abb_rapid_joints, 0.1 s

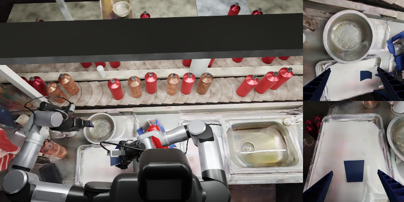R joints -84 -20 89 -102 -59 34 -75, 214 229 105, -8 71 -70, 99 11 0, 89. L joints -24 94 -16 -94 109 75 74, 361 388 214, 18 -28 -94, 10 -95 30, 97. Camera 28 -1 1258, 42 1 -91, -2 -100 -2
T_ROB_R: MoveAbsJ [-84.2,-19.7,88.7,-101.8,-59.1,33.6,-74.7], vmax, fine, tool0;
T_ROB_R: g_MoveTo 89.4;
T_ROB_L: MoveAbsJ [-23.8,94.1,-16.3,-94.2,108.8,75.0,73.9], vmax, fine, tool0;
T_ROB_L: g_MoveTo 97.3;

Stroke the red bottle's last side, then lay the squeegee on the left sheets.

Stop;
